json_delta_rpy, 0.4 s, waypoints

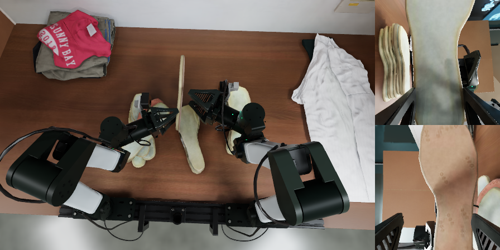R 327 -28 201, 44 90 1, 2 1 -100, 80. L 283 25 175, 43 -90 3, -3 2 100, 55. Camera 43 -25 810, 31 1 -95, 4 -100 0

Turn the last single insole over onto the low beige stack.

{"right": {"position": {"x": -5.8, "y": -55.8, "z": 33.5}, "rotation": {"roll": -13.3, "pitch": -6.0, "yaw": -2.0}}, "left": {"position": {"x": -16.1, "y": -2.4, "z": 91.3}, "rotation": {"roll": -1.1, "pitch": -3.8, "yaw": 0.2}, "grip": 0.51}}
